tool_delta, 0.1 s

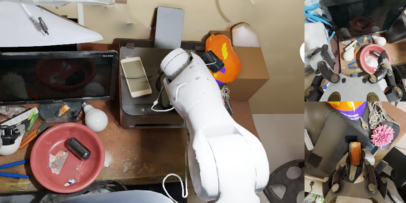R 276 822 464, 39 88 27, 62 -4 -78, 30. L -263 732 297, 6 56 82, 100 1 -7, 121. Camera 1037, 15 88 45, 99 -16 0

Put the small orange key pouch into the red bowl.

R504503487502500495470
